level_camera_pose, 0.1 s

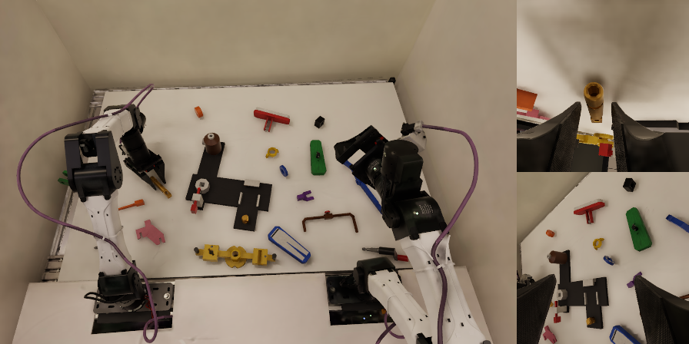R 218 668 439, -8 41 91, 76 62 -21, 82. L -331 930 508, 12 96 -26, 69 11 71, 32. Camera 945, -1 86 51, 100 1 0
R555667360492541591576562479082 L417733377512596474569511571032

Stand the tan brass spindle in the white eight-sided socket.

L417733377512596474569511571029
